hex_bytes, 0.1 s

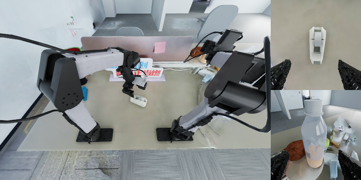R 505 266 531, 57 19 80, 82 0 -58, 94. L -1 442 318, 31 94 -13, -39 0 -92, 94. Camera 558, 0 81 59, 100 0 0

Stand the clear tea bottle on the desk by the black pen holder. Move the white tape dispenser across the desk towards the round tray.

8098048A480080080000180B82389D7F5806818000
